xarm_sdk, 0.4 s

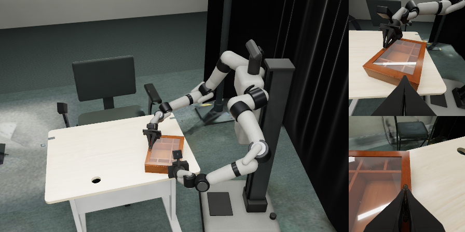R 562 79 73, 11 84 -53, 99 -11 3, 7. L 430 265 127, 19 -95 -25, -98 -20 2, 0. Base. Camera 452 1502 1254, -1 -83 -56, -100 2 0
right.set_servo_cartesian([561.7, 78.7, 73.0, 177.2, -58.1, 86.0])
right.set_gripper_position(62)
left.set_servo_cartesian([430.2, 264.7, 127.5, 174.7, -75.6, -73.0])
left.set_gripper_position(0)
base.move(0.0, 0.0, 0.0)

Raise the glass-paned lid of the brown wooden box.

right.set_servo_cartesian([570.0, 73.3, 68.1, 181.5, -57.8, 81.2])
right.set_gripper_position(0)
left.set_servo_cartesian([431.8, 266.4, 130.7, 176.8, -75.7, -74.9])
